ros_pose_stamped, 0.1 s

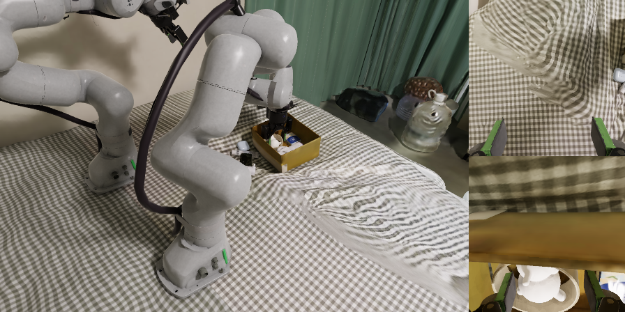R 557 -39 35, 1 0 -100, 97 -25 1, 73. L 355 310 414, 51 1 -86, -4 -100 -4, 87. Camera -293 -703 808, 53 58 -63, 74 -68 -1
right_pose: {position: {x: 0.5571, y: -0.0393, z: 0.0350}, orientation: {x: 0.791, y: 0.612, z: 0.003, w: 0.004}}
right_gripper: {position: 0.0728}
left_pose: {position: {x: 0.3552, y: 0.3100, z: 0.4139}, orientation: {x: -0.964, y: 0.024, z: -0.263, w: 0.014}}
left_gripper: {position: 0.0873}

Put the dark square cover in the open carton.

right_pose: {position: {x: 0.5537, y: -0.0404, z: 0.0347}, orientation: {x: 0.790, y: 0.613, z: 0.000, w: 0.000}}
right_gripper: {position: 0.0779}
